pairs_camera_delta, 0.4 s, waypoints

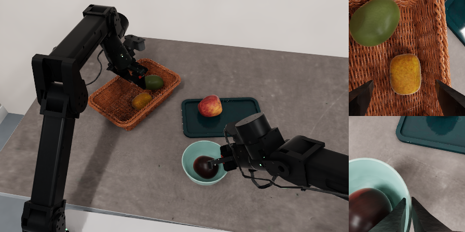R 131 103 708, -33 11 94, 92 -16 35, 6. L -124 -107 884, 35 60 72, 67 38 -64, 69. Camera 722, 0 -63 -78

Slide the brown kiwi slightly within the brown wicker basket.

R: position x=+0 y=+0 z=+0 rotation rx=+0.3 ry=+0.0 rz=+0.2 grip=-6 | L: position x=+1 y=+9 z=+6 rotation rx=+0.0 ry=+0.4 rz=+0.4 grip=-6
